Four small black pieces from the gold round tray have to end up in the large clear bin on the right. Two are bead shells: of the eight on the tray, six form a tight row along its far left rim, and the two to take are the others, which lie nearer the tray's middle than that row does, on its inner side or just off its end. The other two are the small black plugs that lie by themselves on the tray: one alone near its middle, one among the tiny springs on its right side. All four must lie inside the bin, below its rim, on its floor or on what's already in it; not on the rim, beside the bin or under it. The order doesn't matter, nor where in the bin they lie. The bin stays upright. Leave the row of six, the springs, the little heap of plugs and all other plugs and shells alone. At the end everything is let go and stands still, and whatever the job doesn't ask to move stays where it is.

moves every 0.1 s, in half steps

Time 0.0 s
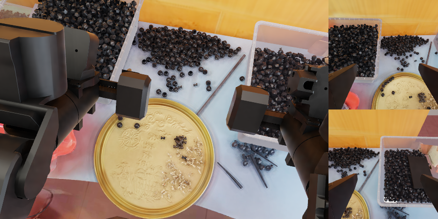C570 R549597285516564575598500479087 L475597299516565574598501478086

R491506493493496500460 L489496502500496500500
R482514490487492501460 L478492502500494500500
R478516487484490500460 L473490502500492500500
R482512490488492500469 L478490502500494500500
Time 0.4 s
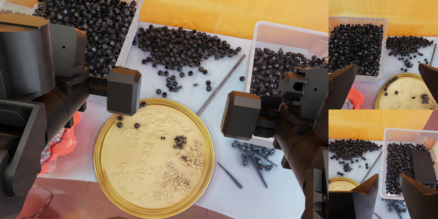C570 R546599283513570570599499483025 L471596299513566575599501483086

R482512490488492500491 L479490503500494500500
R478516487485490502500 L476490503500492500500
R477516486484490500500 L473490502502492499500
R482512490487492501500 L479492501500494500500
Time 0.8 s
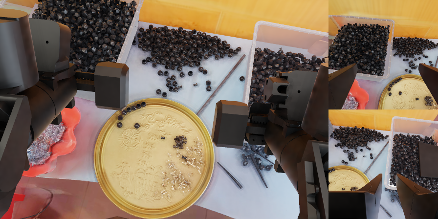C570 R542602280508577563599498490018 L466595300509566575599500488086

R482512490487492501500 L479490503501492502500
R481514488487490501500 L479488503501492502500
R478516487486490499500 L473490505500492500500
R481514488487492501500 L476490503500494500500
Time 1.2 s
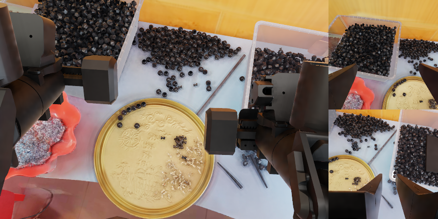C570 R538605278504583556600498496018 L461593300504566575600501494086

R482510490488492500500 L481492500502494499500
R486510492488494500500 L482492501
R486510492489494502500 L484494500500496500500
R489508493491494501500 L485492502500494500500
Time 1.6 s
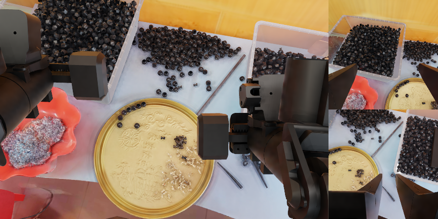C570 R535607276501587549600498501018 L458592300503565576600500497086

R489508493493496500500 L488494503
R489508493493496500500 L488494503500496500500
R492504495496496500500 L491494501
R493504497496496500500 L493496500
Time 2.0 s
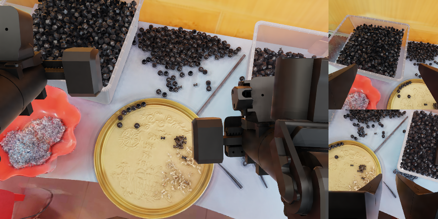C570 R533608274500589546600498504018 L455591301500566575600500499086

R493504497496498500500 L493494500500498500500
R493504497494498501500 L491494501
R492506495494496501500 L492496502501496502500
R493504497 L492496502
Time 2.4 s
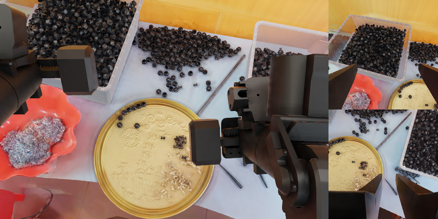C570 R532609274499591542600499506018 L454591301499566575600501501086

R492504495496498500500 L494498501
R492506495495498499500 L491494501502498499500
R493504497496496500500 L493496500
R493504497496496500500 L491494501500496500500
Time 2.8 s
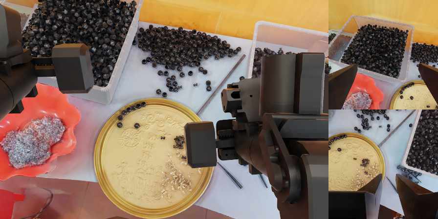C570 R530610273498592539600499509018 L452590301498565576600500503086

R495504496496498500500 L492496502
R493504497496498500500 L492494502
R495502496 L494498501500498500500
hold
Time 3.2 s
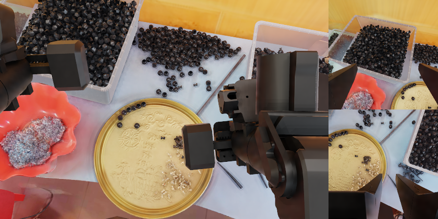C570 R529611272497593537599499510018 L451590301496566575600500504086

hold
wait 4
R498506504
R490526511497502499500
R478552518497504502500
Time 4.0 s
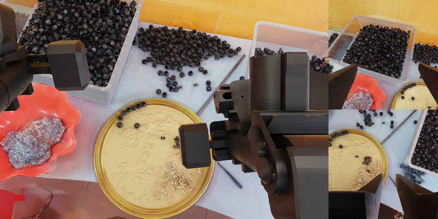C570 R528614273497593536600499510018 L451590301496566575600501504086

R467580520497506502500
R461598516498508501500
R456610508498510501500
R457614498497510499500
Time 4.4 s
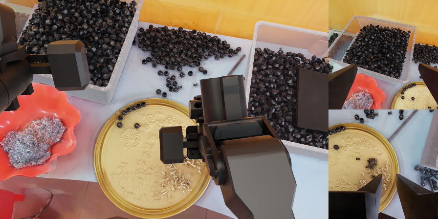C570 R520634276498594535600500504018 L451590301496566575600501504086

R458612488498510501500
R463602480498508501500
R468588475498506501500
R478566476500506500500
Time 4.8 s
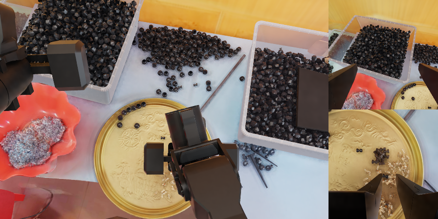C570 R513653272500594534600500499018 L451590301496566575600501504086

R488540484
R496516493
R499504498
hold
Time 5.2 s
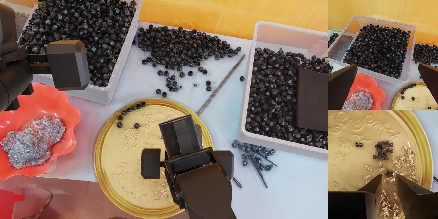C570 R512656270501594535600500497018 L451590301496566575600501504086

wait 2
R503512501
R503524501
R503532501
R501522502
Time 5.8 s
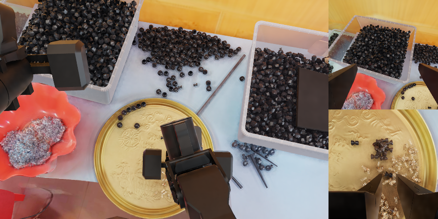C570 R512661270501594535600500497018 L451590301496566575600501504086

R503516501
R501512502
R500512500
R500508500
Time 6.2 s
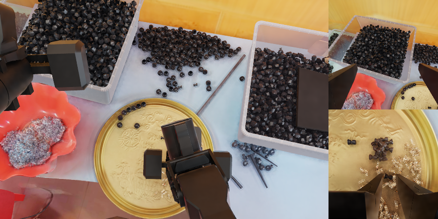C570 R513663271501594535600500497018 L451590301496566575600501504086

R500504500498500501488
R500502500498500501488
R498500501
R500502500
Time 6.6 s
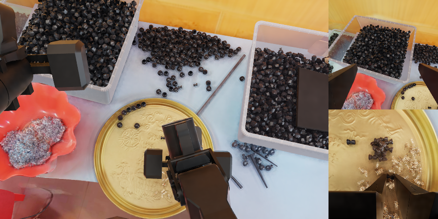C570 R513663271501594535600501497008 L451590301496566575600501504086

hold
hold
R501488497
R500476496
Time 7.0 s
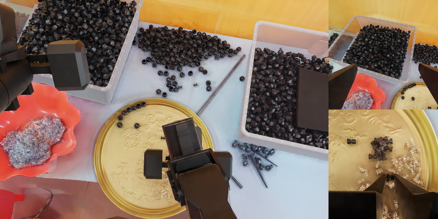C570 R513662270501594534600501497008 L451590301496566575600501504086

R499468498
R500476500
R500476500
R500474500
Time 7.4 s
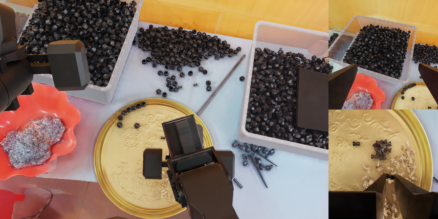C570 R513657270500594534600501497008 L451590301496566575600501504086

R501470502
R500468500
R500468500
R498480501
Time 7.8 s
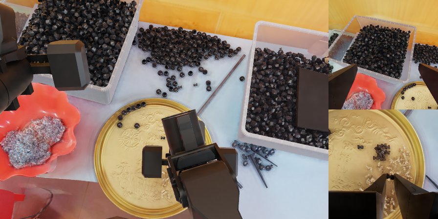C570 R513651270500594534600501497008 L451590301496566575600501504086

R498494501
hold
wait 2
R507494508500502500500
R522476529502510499500
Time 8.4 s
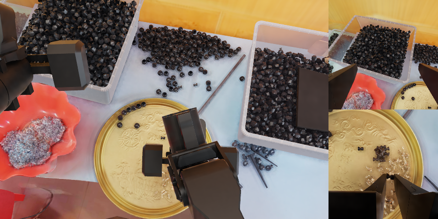C570 R514650272501594534600501496008 L451590301496566575600501504086

R545454555502518499500
R566436572504526500500
R587426579503530498500
R602422574503532498500
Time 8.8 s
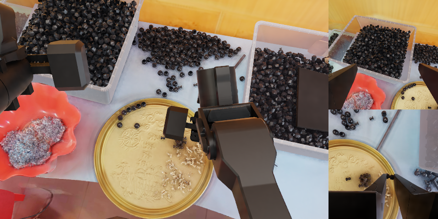C570 R528637285508593535597500478008 L451590301496566575600501504086

R607426562503530498500
R603436548503528498500
R584450531502522499500
R554468517502514499500
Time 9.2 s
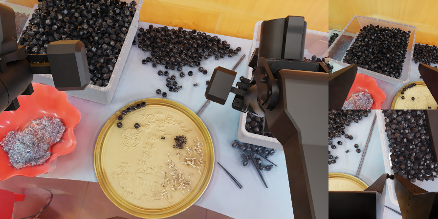C570 R546626294515592535592500461008 L451590301496566575600501504086

R522488506
R505498501
R500502500
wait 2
R506504506498502501500
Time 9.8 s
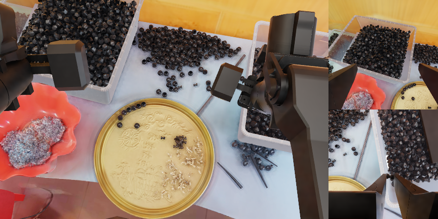C570 R548625295516592535591500460008 L451590301496566575600501504086

R524518521493506504500
R549536536489510504500
R570554547485514507500
R582570547483516510500
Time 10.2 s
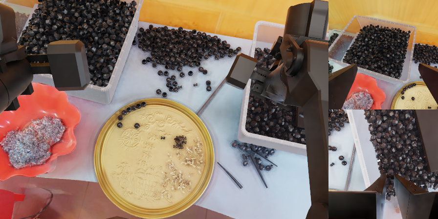C570 R558634302515596526588499453008 L451590301496566575600501504086

R589580540483516510500
R584580531485516509500
R568570520488514507500
R541544510494508506500
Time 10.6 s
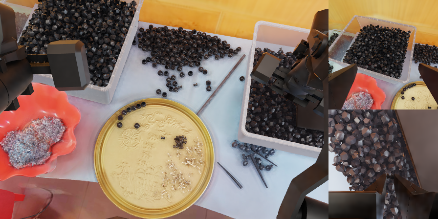C570 R574649307511598514583499444008 L451590301496566575600501504086

R518518503
R504500502
hold
hold
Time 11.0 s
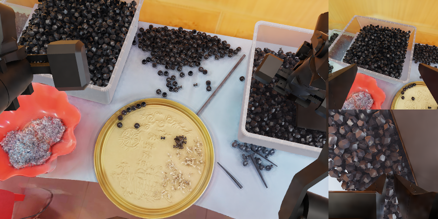C570 R575650307510598514582500443008 L451590301496566575600501504086

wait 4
R500502500497500499511
R500502500500500500511
R502500499500500500508
hold
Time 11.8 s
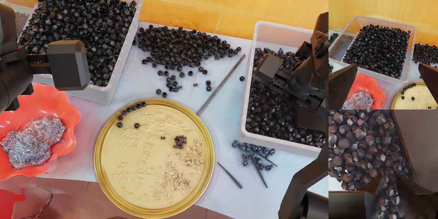C570 R575650307510598514582500443018 L451590301496566575600501504086

hold
hold
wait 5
R488486500502498499500
R456450496507490496500
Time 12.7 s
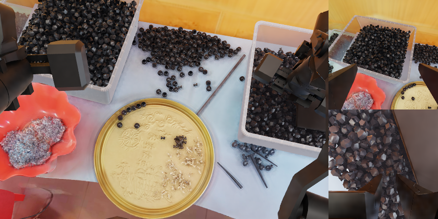C570 R573648307510598515583500445018 L451590301496566575600501504086

R417408487515482491500
R396384474519476489500
R395388460522474489500
R409408457518478491500
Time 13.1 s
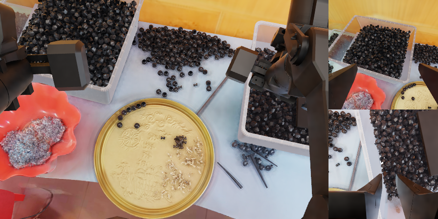C570 R553626302513595530591500459018 L451590301496566575600501504086

R443444467511486496500
R477476486505494497500
R497496495
hold
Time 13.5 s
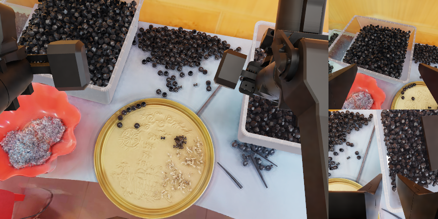C570 R548621299513593534593500463018 L451590301496566575600501504086

hold
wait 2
R492504502500498500500
R468522505500492500500
R434546507498482501500
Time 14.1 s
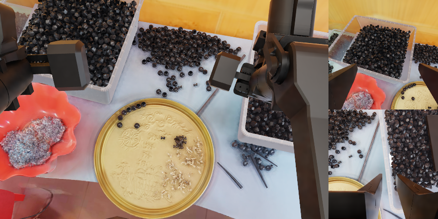C570 R544624299512593534594500467018 L451590301496566575600501504086

R406568503498472501500
R386582493497466499500
R374592480498464501500
R373596464498462501500
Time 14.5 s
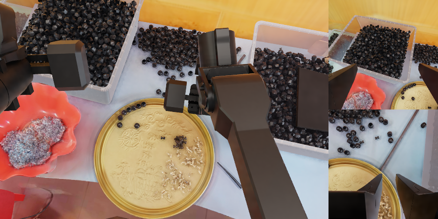C570 R522641297504594535599500489018 L451590301496566575600501504086

R381594450498462501500
R395586442499464498500
R416572441499470498500
R437554449500476500500
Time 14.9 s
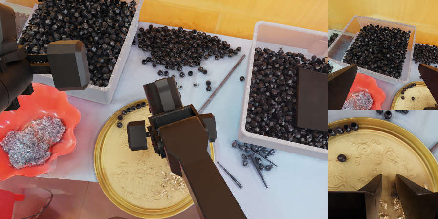C570 R502657286496594534599500512018 L451590301496566575600501504086

R464532468500486500500
R486512485
R498502497
hold
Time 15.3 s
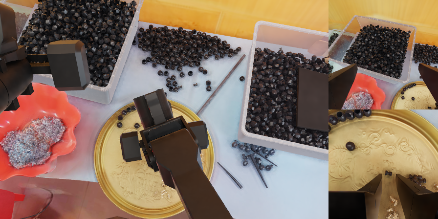C570 R499659283495594534599500517018 L451590301496566575600501504086

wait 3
R501512502
R502524503
R500520504
R499514503
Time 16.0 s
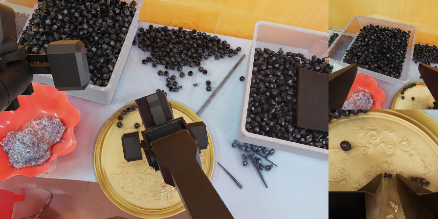C570 R500663284495594534599499516018 L451590301496566575600501504086

R499512503
R498510501
R500508500
R498502501500500500487
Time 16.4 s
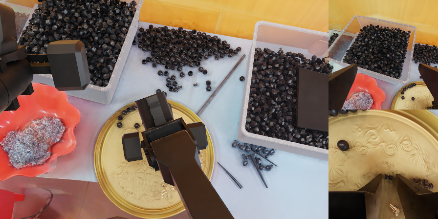C570 R500665284495594534599499516014 L451590301496566575600501504086

R500500500500500500487
hold
hold
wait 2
R500488500
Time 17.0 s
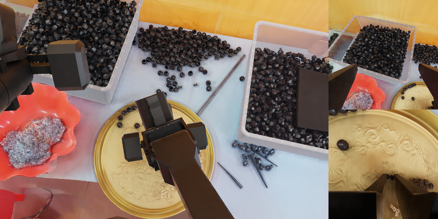C570 R500664284495594534599499516008 L451590301496566575600501504086

R499478498
R501470497
R501476497
R500476500
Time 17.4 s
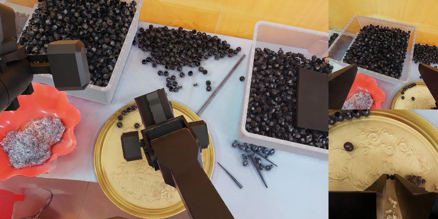C570 R500660283495594534599499516008 L451590301496566575600501504086

R500472500
R498468501
R498470501
R501470502
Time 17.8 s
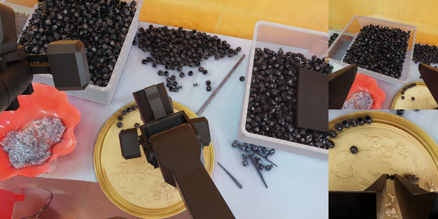C570 R500654283495594534599499517008 L451590301496566575600501504086

R501480502
R500494500
hold
hold
R510492505500504500500
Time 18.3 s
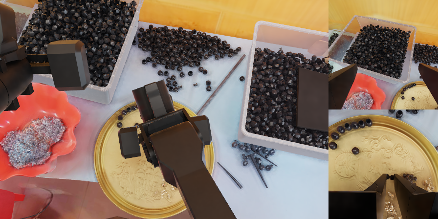C570 R500652284495594534599499516008 L451590301496566575600501504086

R544472523501512502500
R588448538503524501500
R626426543502536499500
R647414535502540499500
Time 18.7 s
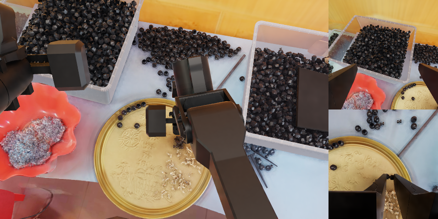C570 R518641291501594535600500497008 L451590301496566575600501504086

R657410520502542499500
R645418502502538499500
R618432490502530499500
R574458488502518499500
